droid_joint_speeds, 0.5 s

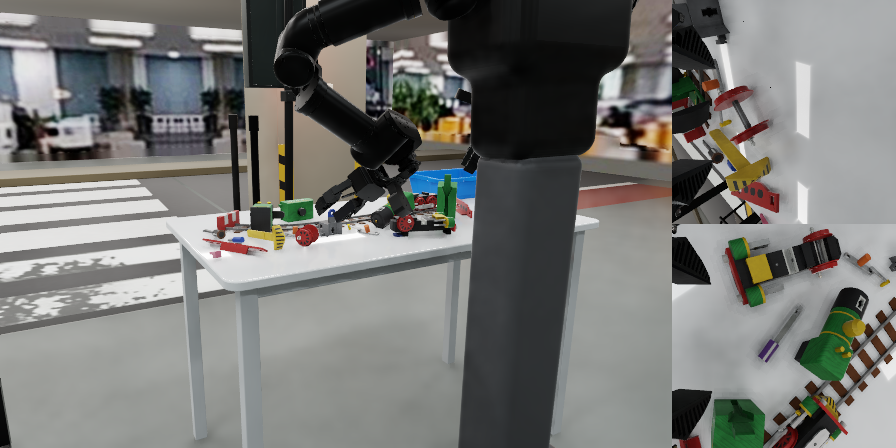R joints 63 -121 -35 -136 -96 29 -25, 337 -156 169, 32 30 -90, 79 -61 8, 83. L joints -64 48 -127 -119 -89 26 -99, 343 277 77, 55 52 -65, -35 85 38, 72. Camera -729 828 344, 86 -46 -23, -47 -88 0

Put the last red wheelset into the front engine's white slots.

[0.00, 0.00, 0.00, 0.00, 0.00, 0.00, 0.00, 0.16, 0.35, -0.06, 0.15, 0.22, -0.40, 0.71, -0.12, 0.27]
